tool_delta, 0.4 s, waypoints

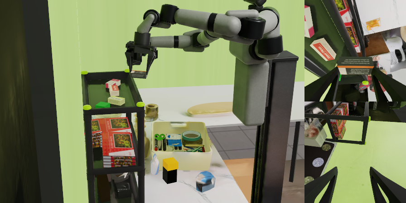R -103 573 2069, -26 11 -96, 2 -99 -12, 58. L -47 483 1580, -10 96 -26, 99 6 -16, 55. Camera 1003, 0 35 94, 100 0 0

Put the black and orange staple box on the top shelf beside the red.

R500500500500500500501 L460468516498499481488
